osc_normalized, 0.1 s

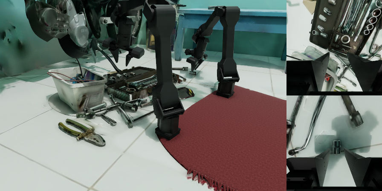R 293 -421 41, 22 0 -98, 10 -99 2, 38. L 368 114 169, 27 -8 -96, -90 -37 -22, 47. Camera -348 712 409, 64 -66 -40, -72 -70 0

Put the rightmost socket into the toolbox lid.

[-0.002, 0.002, -0.014, 0.000, 0.000, 0.000, 0.12, 0.000, 0.000, 0.000, 0.000, 0.000, 0.000, -0.11]
